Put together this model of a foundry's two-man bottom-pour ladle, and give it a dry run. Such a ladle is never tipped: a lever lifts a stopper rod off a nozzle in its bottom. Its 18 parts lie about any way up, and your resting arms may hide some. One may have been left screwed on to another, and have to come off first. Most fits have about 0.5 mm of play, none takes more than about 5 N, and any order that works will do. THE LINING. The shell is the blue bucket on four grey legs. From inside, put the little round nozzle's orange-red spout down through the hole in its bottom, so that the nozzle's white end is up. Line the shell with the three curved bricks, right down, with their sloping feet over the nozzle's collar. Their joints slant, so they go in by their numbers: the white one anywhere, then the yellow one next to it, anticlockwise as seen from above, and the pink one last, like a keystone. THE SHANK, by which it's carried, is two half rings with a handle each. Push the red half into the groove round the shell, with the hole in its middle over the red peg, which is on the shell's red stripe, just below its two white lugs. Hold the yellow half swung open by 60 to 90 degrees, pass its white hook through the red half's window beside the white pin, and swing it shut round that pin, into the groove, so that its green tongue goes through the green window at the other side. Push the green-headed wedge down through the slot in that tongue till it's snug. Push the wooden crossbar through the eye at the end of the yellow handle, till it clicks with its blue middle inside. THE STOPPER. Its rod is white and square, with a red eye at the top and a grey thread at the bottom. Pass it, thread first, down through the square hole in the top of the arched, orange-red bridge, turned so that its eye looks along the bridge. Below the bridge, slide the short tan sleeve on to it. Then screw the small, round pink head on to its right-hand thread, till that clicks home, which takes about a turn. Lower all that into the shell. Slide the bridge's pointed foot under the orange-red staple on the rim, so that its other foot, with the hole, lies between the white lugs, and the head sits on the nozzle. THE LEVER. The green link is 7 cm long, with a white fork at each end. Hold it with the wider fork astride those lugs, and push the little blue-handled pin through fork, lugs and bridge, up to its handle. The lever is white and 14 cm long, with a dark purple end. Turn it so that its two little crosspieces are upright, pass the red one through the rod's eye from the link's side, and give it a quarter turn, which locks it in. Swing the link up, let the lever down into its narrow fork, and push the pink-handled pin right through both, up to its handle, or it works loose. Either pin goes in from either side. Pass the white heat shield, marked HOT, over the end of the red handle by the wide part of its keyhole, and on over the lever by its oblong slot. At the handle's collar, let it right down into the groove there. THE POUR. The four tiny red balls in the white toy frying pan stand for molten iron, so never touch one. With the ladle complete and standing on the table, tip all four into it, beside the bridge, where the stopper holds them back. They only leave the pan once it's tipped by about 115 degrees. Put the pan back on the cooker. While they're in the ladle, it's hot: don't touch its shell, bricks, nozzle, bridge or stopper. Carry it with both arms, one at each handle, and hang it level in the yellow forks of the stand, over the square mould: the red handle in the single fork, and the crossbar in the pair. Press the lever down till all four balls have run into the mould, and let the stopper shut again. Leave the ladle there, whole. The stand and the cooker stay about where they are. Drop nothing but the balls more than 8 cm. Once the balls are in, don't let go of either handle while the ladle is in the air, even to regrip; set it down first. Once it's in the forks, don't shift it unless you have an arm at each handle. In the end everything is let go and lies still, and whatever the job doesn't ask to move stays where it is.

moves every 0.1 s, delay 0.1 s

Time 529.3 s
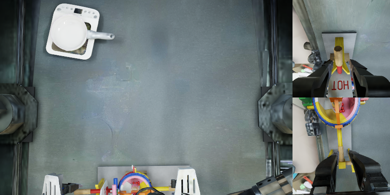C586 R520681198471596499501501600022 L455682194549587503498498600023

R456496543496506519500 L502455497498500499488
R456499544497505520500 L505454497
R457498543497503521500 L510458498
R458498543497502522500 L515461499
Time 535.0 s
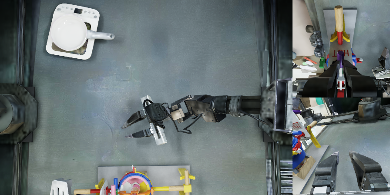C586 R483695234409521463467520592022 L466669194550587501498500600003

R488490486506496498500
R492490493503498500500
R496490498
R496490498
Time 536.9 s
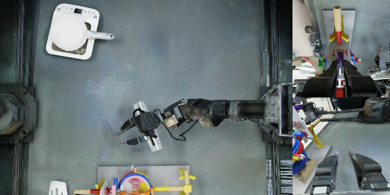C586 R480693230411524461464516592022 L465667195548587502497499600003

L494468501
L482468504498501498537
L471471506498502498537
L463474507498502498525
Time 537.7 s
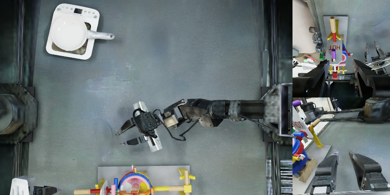C586 R480693230411524461464516592022 L451652199550587501497501600039

hold
hold
L499499499
L499499498
hold
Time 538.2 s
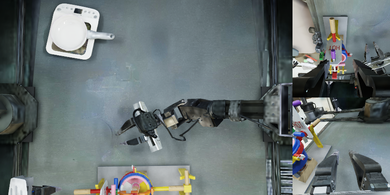C586 R480693230411524461464516592022 L451652200550587501497500600039

hold
hold
hold
hold
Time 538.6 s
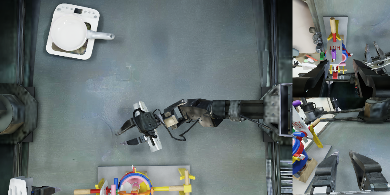C586 R480693230411524461464516592022 L451652199550586501497500600039

hold
hold
hold
hold
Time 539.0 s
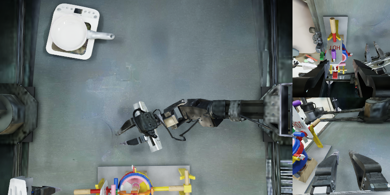C586 R480693230411524461464516592022 L451652199550586501497500600039

hold
hold
hold
hold
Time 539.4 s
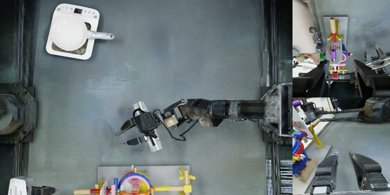C586 R480693230411524461464516592022 L451652199550586501497500600039

hold
hold
hold
hold
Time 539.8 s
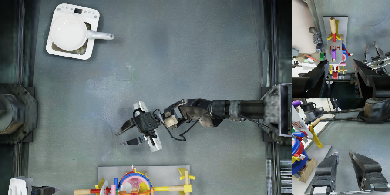C586 R480693230411524461464516592022 L451652199550586501497500600039

done
